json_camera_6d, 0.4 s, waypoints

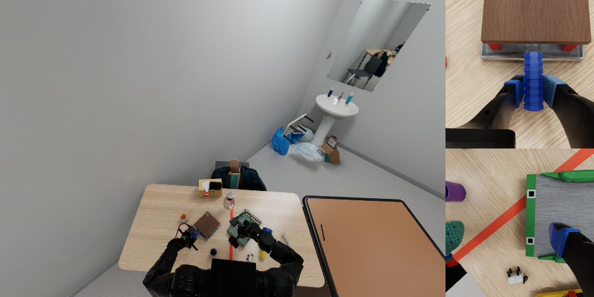R 76 512 1013, -38 55 74, 66 -40 63, 94. L -178 553 1083, 41 21 89, 74 50 -46, 20. Camera 1195, 2 -70 -72
{"right": {"position": [0.076, 0.512, 1.013], "rotation": [-0.646, -0.731, 0.219, 0.665, -0.398, 0.633], "gripper": 0.094}, "left": {"position": [-0.178, 0.553, 1.083], "rotation": [0.539, -0.841, -0.048, 0.736, 0.498, -0.458], "gripper": 0.020}}

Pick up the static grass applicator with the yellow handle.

{"right": {"position": [0.076, 0.512, 1.013], "rotation": [-0.646, -0.731, 0.220, 0.665, -0.397, 0.633], "gripper": 0.091}, "left": {"position": [-0.177, 0.555, 1.084], "rotation": [0.543, -0.839, -0.041, 0.736, 0.498, -0.459], "gripper": 0.000}}
